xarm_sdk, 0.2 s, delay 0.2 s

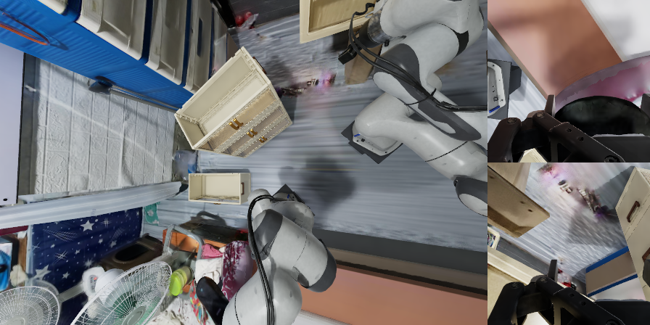R 242 -357 683, 46 -1 -89, -1 100 -1, 88. L -198 649 737, -11 -4 -99, -16 99 -3, 86. Camera 5 21 1372, 30 25 -92, -63 -67 -39
right.set_servo_cartesian([241.5, -356.9, 683.3, -179.2, 27.5, -179.0])
right.set_gripper_position(850)
left.set_servo_cartesian([-198.3, 649.3, 736.7, -178.5, -6.6, -170.9])
left.set_gripper_position(833)

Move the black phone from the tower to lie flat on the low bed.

left.set_servo_cartesian([-340.3, 526.5, 658.1, -174.3, -6.8, -148.3])
left.set_gripper_position(680)
